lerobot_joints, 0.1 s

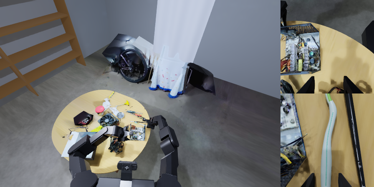R joints -61 11 45 -24 -3 66 22, 602 -131 15, 16 40 -90, 98 -20 8, 27. L joints 49 -30 -49 108 62 -36 -79, 382 34 210, 14 -55 -83, -98 4 -20, 34. Camera -82 -57 1214, 69 1 -73, 4 -100 2
{"right_j1.pos": -61.4, "right_j2.pos": 10.8, "right_j3.pos": 45.2, "right_j4.pos": -24.5, "right_j5.pos": -2.8, "right_j6.pos": 65.6, "right_j7.pos": 22.1, "right_grip.pos": 27, "left_j1.pos": 49.1, "left_j2.pos": -30.3, "left_j3.pos": -48.9, "left_j4.pos": 107.6, "left_j5.pos": 62.4, "left_j6.pos": -35.6, "left_j7.pos": -78.7, "left_grip.pos": 34}

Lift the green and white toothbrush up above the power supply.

{"right_j1.pos": -61.1, "right_j2.pos": 10.8, "right_j3.pos": 45.1, "right_j4.pos": -24.6, "right_j5.pos": -2.9, "right_j6.pos": 65.5, "right_j7.pos": 22.4, "right_grip.pos": 27, "left_j1.pos": 49.1, "left_j2.pos": -30.3, "left_j3.pos": -48.9, "left_j4.pos": 107.6, "left_j5.pos": 62.4, "left_j6.pos": -35.6, "left_j7.pos": -78.7, "left_grip.pos": 33}
